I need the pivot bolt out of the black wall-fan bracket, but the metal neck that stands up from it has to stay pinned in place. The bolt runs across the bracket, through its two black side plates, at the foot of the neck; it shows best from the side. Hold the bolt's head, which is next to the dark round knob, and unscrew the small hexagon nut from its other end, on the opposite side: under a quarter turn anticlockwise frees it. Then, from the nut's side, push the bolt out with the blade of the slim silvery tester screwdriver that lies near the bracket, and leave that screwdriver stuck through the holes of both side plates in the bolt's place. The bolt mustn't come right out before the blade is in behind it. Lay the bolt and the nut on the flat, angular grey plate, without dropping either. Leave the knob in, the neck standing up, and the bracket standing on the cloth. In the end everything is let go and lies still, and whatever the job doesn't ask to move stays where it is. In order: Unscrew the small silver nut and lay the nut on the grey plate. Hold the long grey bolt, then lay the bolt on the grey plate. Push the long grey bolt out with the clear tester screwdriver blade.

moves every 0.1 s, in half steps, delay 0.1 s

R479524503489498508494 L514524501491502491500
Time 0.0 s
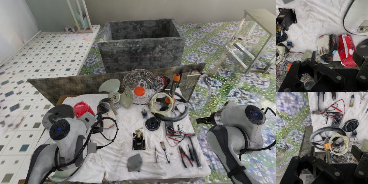C546 R594679364495588548400499493087e593636214 L430683352497589545400501493088e451637205

R455548506480494518494 L531548503481506483500
R421584514464490531485 L556586506467510468494
R397608520452488542491 L575612512455514456494
R381624524444486547483 L587628517447518449490
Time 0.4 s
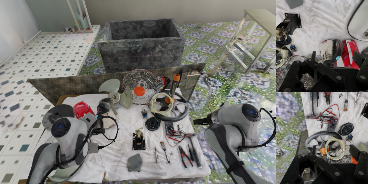C546 R588687364487591540401490491077e596632219 L434690351506592538401509494085e448633209

R377628529439484547491 L588634520443520447500
R378624535439484547482 L586632524442520445492
R381620540440484549490 L583628527444518444495
R382616542447486554481 L577616533453518439492
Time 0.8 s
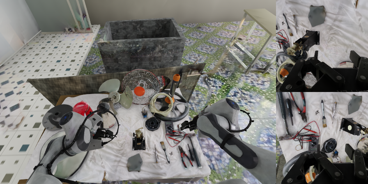C546 R569707364461591511408462491058e604618241 L449710352536593512407536497076e437620228

R379614541454488557491 L571606539463516436495
R383600537466492562486 L562590546476512431492
R386588533476496565494 L555578550485508431500
R390572528487502568490 L547566552496504429493
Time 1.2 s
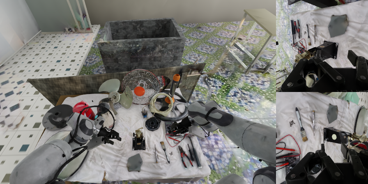C546 R549724367433574489426433499041e601610273 L462726355568573494426567494068e434611260

R393560525494508572495 L541558555504502432500
R396552523501512572491 L538556557508500432494
R400550521505514572495 L537558555511498432500
R404550521506514570491 L533558552509498433494
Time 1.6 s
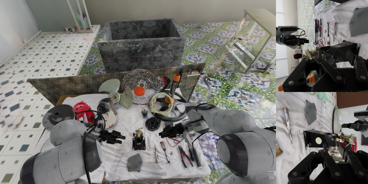C546 R532732367410542490457410505032e587612298 L471732360591542495458591494061e444614293

R409552520507516567500 L531558549509496433500
R425548521506512556494 L526550543510496442500
R440542519505512547500 L520538537509496450500
R467526523506508531500 L508518527508498468500
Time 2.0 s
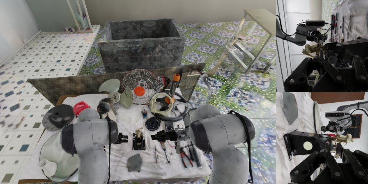C546 R518739367401511498489401505024e574623319 L477740366599511498489599497057e451630321

R485508522505506518500 L500500521506498481500
R499492523506504511500 L497488515506498490500
R503480521504504507500 L498480513506498494500
R502478517504504507500 L498480508504498495500
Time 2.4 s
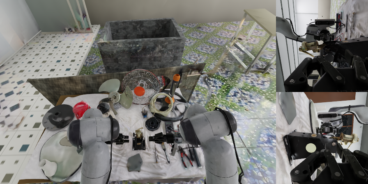C546 R514744368400503499497400505023e569631328 L478744368600502498498600498057e450638329

R500480513503504505500 L499482507504498495500
R500484509503504505500 L498486505504498495500
R498488505 L499488503
R498492501 L501492502
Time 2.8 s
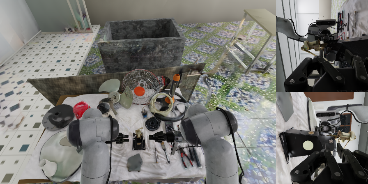C546 R515742370400500500500400504023e570631328 L478742369600501499499600499057e449638329

R499494498 L501494502
R499496498 L502496499
hold
hold
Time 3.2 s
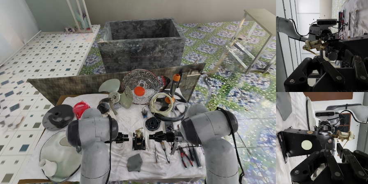C546 R515741370400500500500400503023e570631328 L478741369600500499500600500057e449638329

hold
hold
hold
hold
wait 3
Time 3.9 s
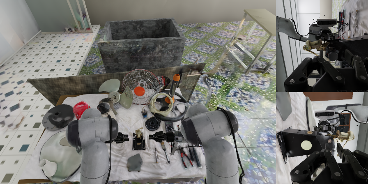C546 R515741370400499500501400503023e570631328 L478741369600500499500600500057e449638329

hold
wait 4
R498502501487500498500 L510502501498500501487
R494502501474500498500 L519502501498500501487
R488502502452500499500 L528502501498500501477
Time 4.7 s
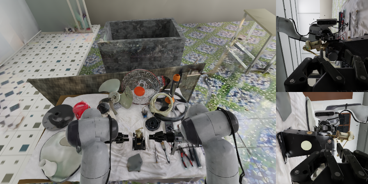C546 R515741369400499501501400504023e570630328 L478741369600500499500600500056e449638329

R483500502436500499500 L533502502498498501489
R479500503418498499500 L536502503498498501480
R477500504407498501500 L536502503499498503490
R475500504404500500500 L531502503499500503489
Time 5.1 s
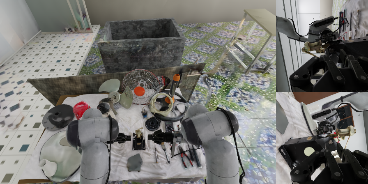C546 R513741369400500501500405531023e570630327 L481741369600499499501600500032e449637328

R476502506404500500500 L527502503
R480502504416500500500 L523500504
R484500504428498501500 L521502505
R484502504447498499500 L518502504
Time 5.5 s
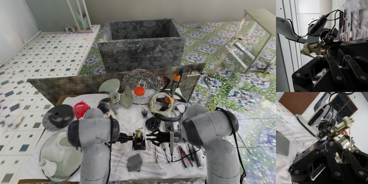C546 R509741369400500501501433574023e570630327 L485741368600500499500600501021e451636327

R483502507461500499500 L518502504
R479502507475500500500 L518502504
R476500506484500500500 L521502505
R475500504490498499500 L521502505
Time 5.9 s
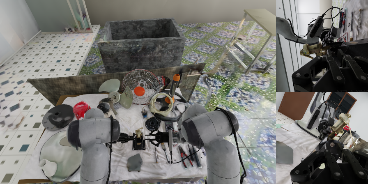C546 R507741370400500501501446584023e570630327 L486741368600500499500600501021e451636327

R475502504493498499500 L521502505
R481500506495498498500 L516502505
R485502506495498498500 L512502505
R489502506495498498500 L509502504
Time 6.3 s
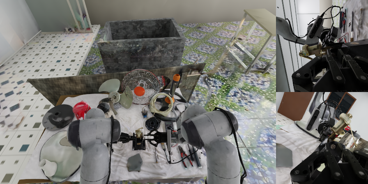C546 R505741369400500501501448585023e570629326 L488741368600500499500600501021e452635327

R492502507495498498500 L507502505
R491502505495498498500 L506502503
R491502505495498498500 L505502502
R491502505
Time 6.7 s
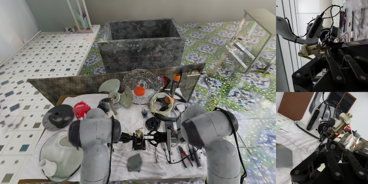C546 R505741370400500502501448586023e570629326 L489741369600500499500600501021e452635327

R491502505
R493502504
R496502502
hold
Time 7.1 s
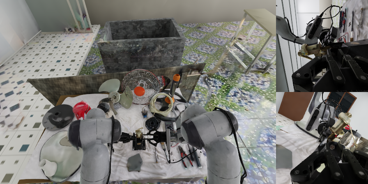C546 R504741370400500501501450587023e569629326 L489742369600500499500600500021e453635327

hold
hold
hold
hold
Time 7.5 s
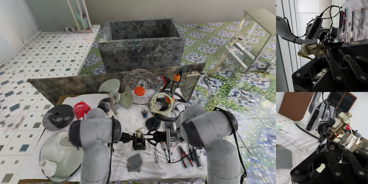C546 R503741370400500501500450587023e569629326 L489742369600501499499600500021e453635326

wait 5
R500504500500500500476 L500500500499500498479
R500504500500500500476 L500500500499500498479
R500504500500500500479 L500500500499500498480
R499502498499500503489 L500502500500500500489
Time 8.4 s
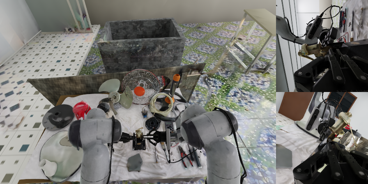C546 R504741370400501501500450587011e569629326 L489741369600500499500600500011e453635326

R499502498499498503489 L500502500500500500489
R499502498499500503489 L500502500500500500489
hold
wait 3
R499500498522498499490
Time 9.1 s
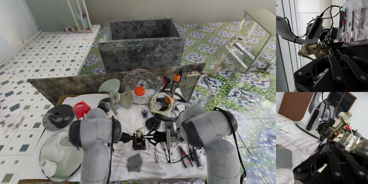C546 R504741370400500501501450587011e569630326 L489741369600500499500600500011e453635326

R499500498545498498490
R499500498579500498490
R499500498602500499490
R499500498618498499490
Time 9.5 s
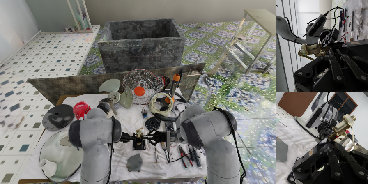C546 R504741370400500501501431572011e569630326 L489741369600500499500600500011e453635326

R499500498627498499490
R499500498632498499490
R499500498633498498490
R497500499624498498490
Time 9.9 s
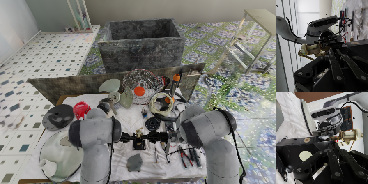C546 R504741370400499501501403524011e569630327 L489741369600500499500600500011e453635326

R497500499613498498490
R497500499590498498490
R497500499572498497490
R497502499546498497490
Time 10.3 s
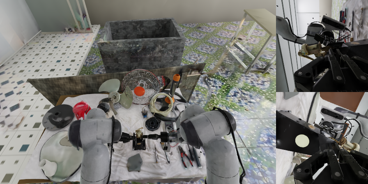C546 R504741370400499502500406465011e569630327 L489741369600500499500600500011e453635326

R496502497528496496490
R502500499514496497490
R508500498510496497490
R524500498508496498490
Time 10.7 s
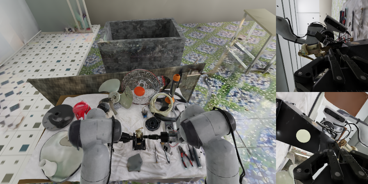C546 R504741370400499502500413450011e569631327 L489741369600500499500600500011e453635326

R540500499507496496490
R555500497505496497490
R565500498505498497490
R554496498
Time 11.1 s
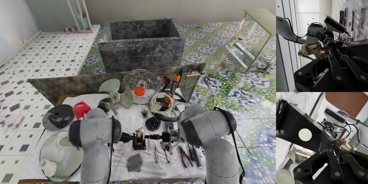C546 R508742371400500501499414449011e569631328 L489741369600500499500600500011e453635326

R537492496
R521490493505498502490
R513490491505496502490
R512490489505496502490
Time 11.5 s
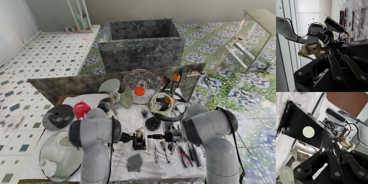C546 R512743372400501502498414449011e571631328 L489741369600500499500600500011e453635326

R512490493
R511490499
R507492501
R503492501
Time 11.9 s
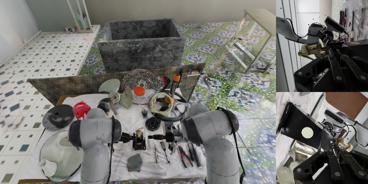C546 R513742370400500500500415447011e572631329 L490741369600500499500600500011e453635326

R499494498
R497494499
R497494499
R497494499
R497494499
R497496499
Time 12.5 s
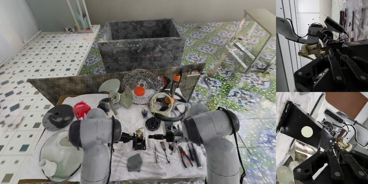C546 R514742370400500501500415447011e572631329 L490741369600500499500600500011e453635326

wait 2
R498504496
R498504496
R498506483500496484490
R497510470504492470490
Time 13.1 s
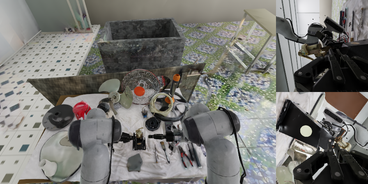C546 R514741370400500500500416446011e572630327 L490741369600500499500600500011e453635326

R495508453510488451490
R491500441514486438490
R490490432515484432490
R492484427516484430490
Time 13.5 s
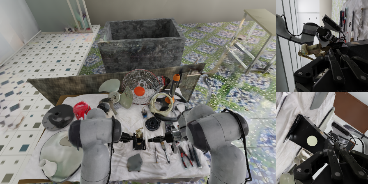C546 R513746365402520494486419443011e573624320 L490741369600500499500600500011e453635326

R494484423518484429490
R495488425518484429490
R494492423519484430490
R494498426517482431490
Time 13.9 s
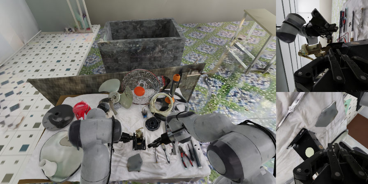C546 R513747354422562488461438432011e581612295 L490741369600500499500600500011e453635326

R492502427517482431490
R491506430517482431490
R483514432519482430490
R477522433520482432490
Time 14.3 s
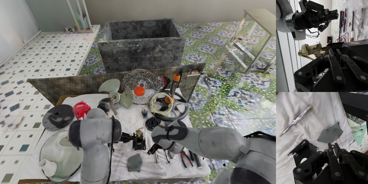C546 R513747343454588488450463422011e585609281 L490741369600500499500600500011e453635326

R456546440523482437490
R439566451524480444490
R418594472523480458490
R398618492518480470490
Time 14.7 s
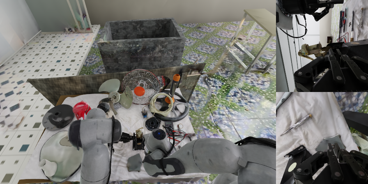C546 R508751333487599500452494412011e581609279 L490741369600500499500600500011e453635326

R393624508510484481490
R398624514504488486490
R423608513498494492490
R447588511496498493490
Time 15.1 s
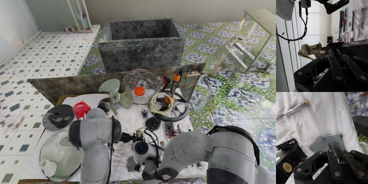C546 R496764332496599510461507408011e567613291 L490741369600500499500600500011e453635326

R466570509
R479558507
R485542506
R487532505
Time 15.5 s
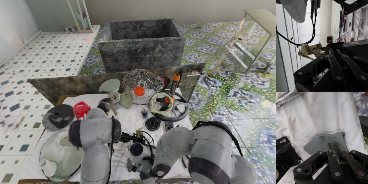C546 R492771332498600509463507407011e558618298 L490741369600500499500600500011e453635326

R489526504
R489524504
R489524504
R489524504
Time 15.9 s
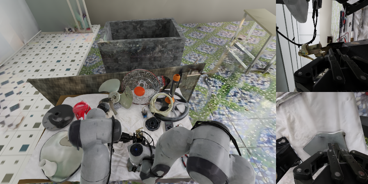C546 R492773332498600509463507407011e558619299 L490741369600500500500600500011e453635327

R490522503
R492518502
R496512502
hold
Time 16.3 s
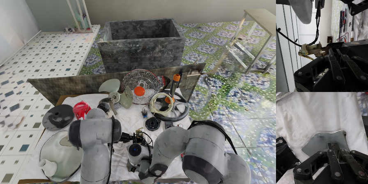C546 R490775333499600508462507408011e555620300 L490741369600500500500600500011e453635327

hold
R502492499
R504492498
R504492498
R504492498
R504492498
R504492498
R504492498
R504492498
R505494497
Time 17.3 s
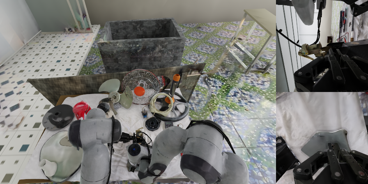C546 R490776333499600508462507408011e554621301 L489741369600500500500600500011e453635327

R507496496
R507498496
R507500496
R504500495
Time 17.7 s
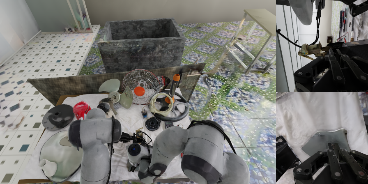C546 R490775333499600508462507408011e554621301 L489741369600500500500600500011e453635327

R503500496
hold
hold
hold
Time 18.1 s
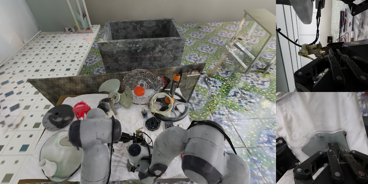C546 R490775333499600508462507408011e555620300 L489741369600500500500600500011e453635327

hold
R500500500500500500514
R500500500500500500508
R500500500500500500508
R500500500
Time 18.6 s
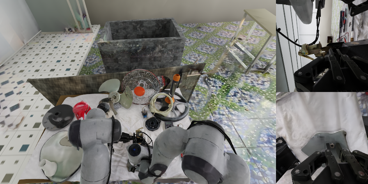C546 R490775333499600508462507408019e555620300 L489741369600500500500600500011e453635327

hold
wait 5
R509476504502496499500
R519452506501492497500
R531450506503474489500
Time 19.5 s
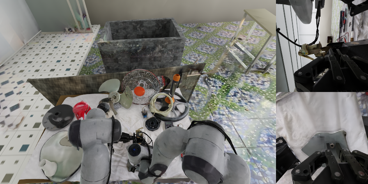C546 R491775333500600508462507408018e555620300 L489741369600500500500600500011e453635327

R541456505503456485500
R549470503505436477500
R553482501504422470500
R556488502505414468500
